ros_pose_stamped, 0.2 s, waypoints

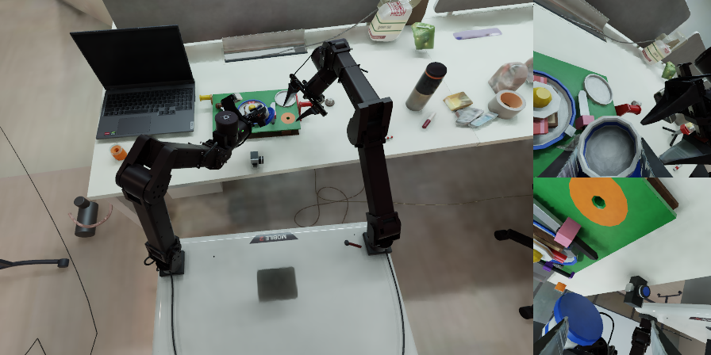R 433 -103 127, -18 65 -74, -79 -54 -28, 63. L 429 9 143, 79 -57 -24, -28 -67 69, 46. Camera -198 31 886, 46 -3 -89, -10 -100 -2
right_pose: {position: {x: 0.4329, y: -0.1030, z: 0.1268}, orientation: {x: -0.846, y: 0.393, z: 0.236, w: 0.273}}
right_gripper: {position: 0.0628}
left_pose: {position: {x: 0.4289, y: 0.0092, z: 0.1430}, orientation: {x: 0.786, y: 0.062, z: 0.468, w: 0.399}}
left_gripper: {position: 0.0460}

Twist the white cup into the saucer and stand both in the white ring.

right_pose: {position: {x: 0.4574, y: -0.1436, z: 0.1105}, orientation: {x: -0.910, y: 0.323, z: 0.115, w: 0.231}}
right_gripper: {position: 0.0577}
left_pose: {position: {x: 0.4554, y: -0.0125, z: 0.1425}, orientation: {x: 0.805, y: -0.002, z: 0.477, w: 0.353}}
left_gripper: {position: 0.0007}
